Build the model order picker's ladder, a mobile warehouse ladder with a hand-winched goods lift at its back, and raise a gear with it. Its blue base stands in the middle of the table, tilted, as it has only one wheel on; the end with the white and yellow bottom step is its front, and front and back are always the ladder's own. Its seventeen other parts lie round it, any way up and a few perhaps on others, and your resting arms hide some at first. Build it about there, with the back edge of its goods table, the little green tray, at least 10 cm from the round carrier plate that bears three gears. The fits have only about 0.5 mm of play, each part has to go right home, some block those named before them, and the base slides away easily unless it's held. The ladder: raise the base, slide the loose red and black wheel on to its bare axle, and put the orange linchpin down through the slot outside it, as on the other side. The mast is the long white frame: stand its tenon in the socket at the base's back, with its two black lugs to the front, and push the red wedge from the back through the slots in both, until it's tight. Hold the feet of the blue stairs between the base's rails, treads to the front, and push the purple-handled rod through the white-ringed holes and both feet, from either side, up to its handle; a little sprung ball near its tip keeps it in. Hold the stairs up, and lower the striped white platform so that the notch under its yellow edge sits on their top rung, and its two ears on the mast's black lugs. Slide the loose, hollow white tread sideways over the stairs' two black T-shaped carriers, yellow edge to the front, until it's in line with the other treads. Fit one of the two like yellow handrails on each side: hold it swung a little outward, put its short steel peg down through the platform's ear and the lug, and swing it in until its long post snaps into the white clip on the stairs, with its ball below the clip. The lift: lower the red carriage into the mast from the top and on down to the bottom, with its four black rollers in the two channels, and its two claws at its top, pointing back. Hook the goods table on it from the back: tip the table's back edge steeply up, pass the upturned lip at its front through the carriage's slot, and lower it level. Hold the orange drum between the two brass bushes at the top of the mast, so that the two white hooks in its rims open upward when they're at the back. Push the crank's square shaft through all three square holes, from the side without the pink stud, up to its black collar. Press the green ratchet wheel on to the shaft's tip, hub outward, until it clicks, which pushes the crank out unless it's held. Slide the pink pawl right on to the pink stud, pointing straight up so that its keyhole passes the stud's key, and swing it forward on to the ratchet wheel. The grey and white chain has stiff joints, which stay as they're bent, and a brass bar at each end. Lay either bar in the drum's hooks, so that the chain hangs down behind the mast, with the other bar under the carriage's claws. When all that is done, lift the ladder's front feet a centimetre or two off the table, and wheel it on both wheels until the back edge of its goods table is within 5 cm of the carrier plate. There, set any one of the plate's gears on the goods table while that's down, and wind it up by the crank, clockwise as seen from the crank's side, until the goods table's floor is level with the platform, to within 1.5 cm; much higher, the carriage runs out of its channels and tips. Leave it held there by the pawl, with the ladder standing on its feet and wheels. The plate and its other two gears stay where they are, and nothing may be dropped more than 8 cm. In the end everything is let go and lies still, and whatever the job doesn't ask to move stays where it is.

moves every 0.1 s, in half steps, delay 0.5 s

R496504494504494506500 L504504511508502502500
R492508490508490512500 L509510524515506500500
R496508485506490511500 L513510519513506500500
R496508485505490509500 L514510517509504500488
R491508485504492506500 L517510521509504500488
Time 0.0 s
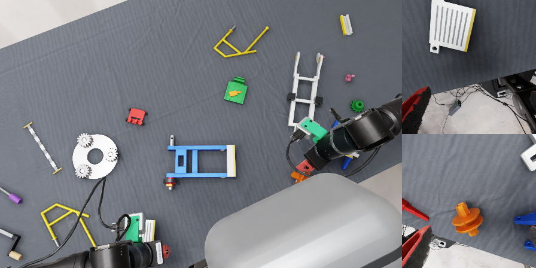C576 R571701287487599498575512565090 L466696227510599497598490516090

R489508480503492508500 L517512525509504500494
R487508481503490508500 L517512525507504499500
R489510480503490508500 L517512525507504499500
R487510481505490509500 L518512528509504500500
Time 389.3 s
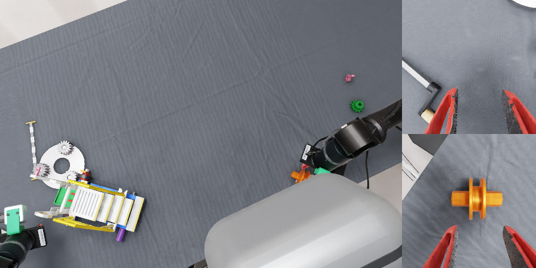C576 R574711280493599484410501543042 L384714240478592532597519514033

L523504484498536510500
L526504486498536510500
L525504483498534510500
L529506485498536510494
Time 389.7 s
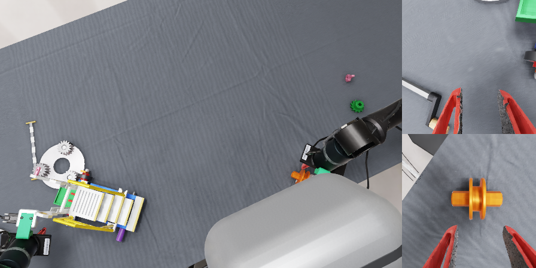C576 R574711280493599484410501543042 L388714239481591537596526486027

L529506485498536510494
L531508486498536508494
L531508486500534509500
L520508485499520506500
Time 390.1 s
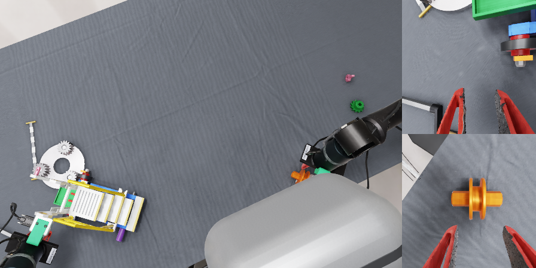C576 R574711280493599484410501543042 L393713238484589542586533462024

L521508483498520505500
L526508487498528508500
L521508488498522504500
L524508487498522504494
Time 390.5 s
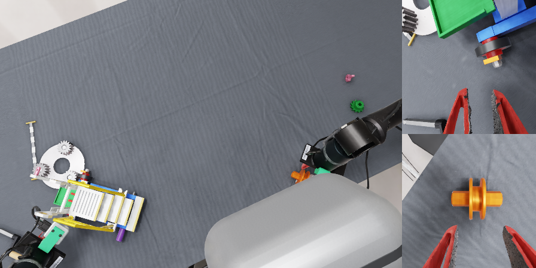C576 R574711280493599484410501543042 L398714237489588546570540441016

L526508487499526506494
L526508487499522506500
L526510487500522504500
L528510487502526505500
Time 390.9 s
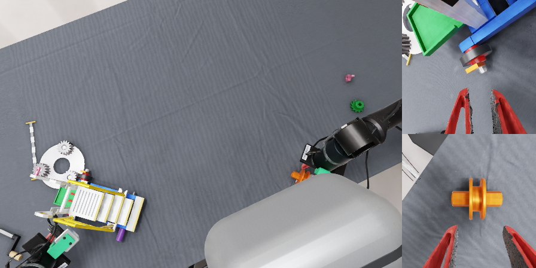C576 R574711280493599484410501543042 L403714236493587548557543430016

L526510486500522504500
L528510487498522505500
L529510489500526504500
L531510490503526503500
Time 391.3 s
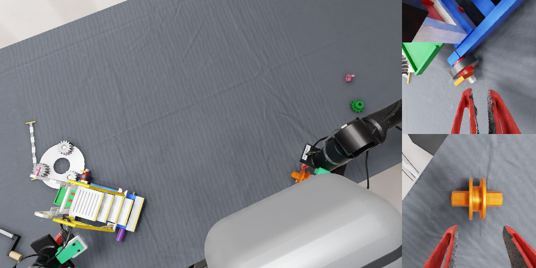C576 R574711280493599484410501543042 L407715236497586550543546422010

L530512487502524505491
L533512486502524505491
L534512487500524504500
L534514489500524504500
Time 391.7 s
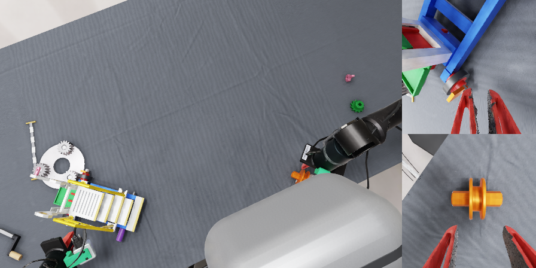C576 R574711280493599484410501543042 L413716235503586552525549417010

L533512491503524503500
L533512491503526503500
L523510493502516501500
L524510496502512501500
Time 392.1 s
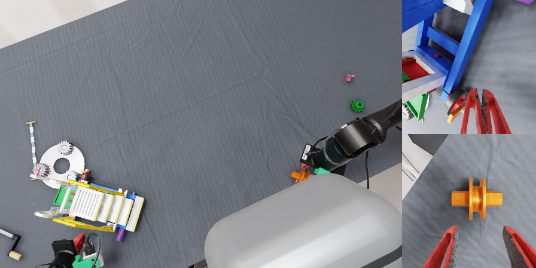C576 R574711280493599484410501543042 L418717234508584553508552415000

L528512495503518503500
L535514496504524502500
L526512496502516501500
L521512498502512501500
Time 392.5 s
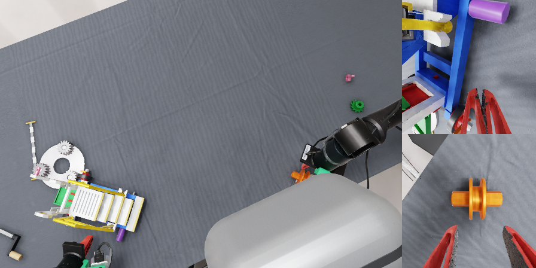C576 R574711280493599484410501543042 L423719233514583554493555417000

L521512503504514502500
L522512504502514501500
L520512505501514503500
L518512504502512501500
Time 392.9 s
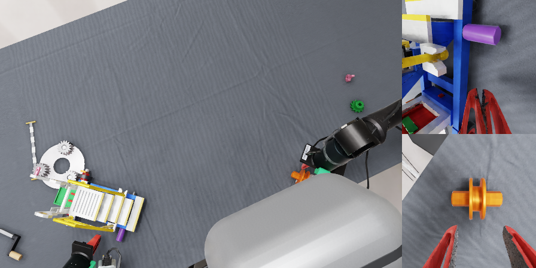C576 R574711280493599484410501543042 L428720234519582554481557420000

L513510501502508501500
L510510502
L509510504500504500500
L508508506
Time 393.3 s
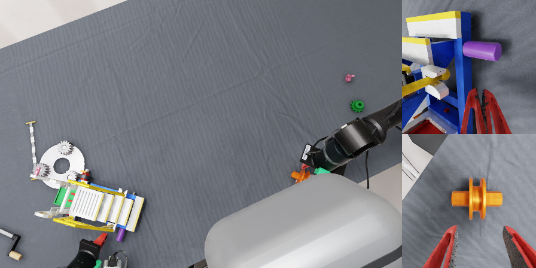C576 R574711280493599484410501543042 L432721235523581555472559424000

L506508505
L505508504499502502500
L504508506
L504506506499502502500
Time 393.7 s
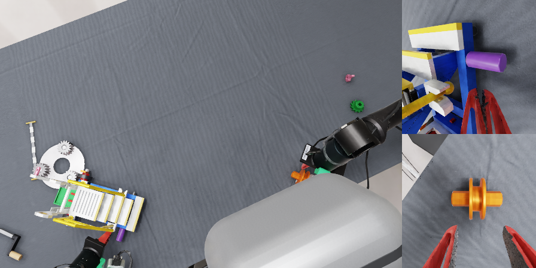C576 R574711280493599484410501543042 L434722237525580555469560427000

L502506505
L502504505502502501500
L500504504
L501504503
